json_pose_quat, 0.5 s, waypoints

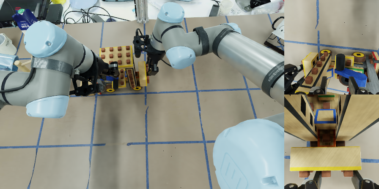R 624 -22 104, -1 25 -97, 100 4 0, 52. L 516 121 238, 26 -22 -94, -3 97 -23, 39. Camera 177 -20 802, 42 4 -91, -2 -100 -5
{"right": {"position": [0.624, -0.022, 0.104], "rotation": [0.093, -0.689, -0.714, -0.088], "gripper": 0.052}, "left": {"position": [0.516, 0.121, 0.238], "rotation": [0.130, -0.029, 0.984, -0.115], "gripper": 0.039}}

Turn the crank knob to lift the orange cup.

{"right": {"position": [0.623, -0.029, 0.170], "gripper": 0.051}, "left": {"position": [0.515, 0.121, 0.236], "rotation": [0.129, -0.029, 0.984, -0.122]}}
